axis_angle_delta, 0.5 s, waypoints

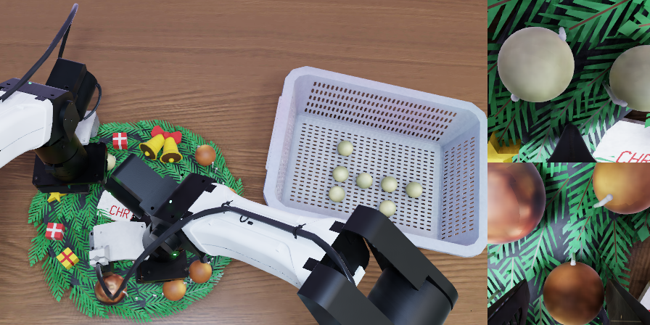R 188 47 45, -6 29 -95, 99 15 -1, 48. L 311 150 29, -4 -10 -99, 3 -99 10, 0. Camera 4 -7 833, 40 -11 -91, -3 -99 11

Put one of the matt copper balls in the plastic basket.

right position: 0.3 0.3 -0.9; rotation: -0.09 -0.16 -0.98 0.7; gripper: 3.5
left position: -0.2 0.3 -1.3; rotation: 0.84 -0.53 -0.08 0.4
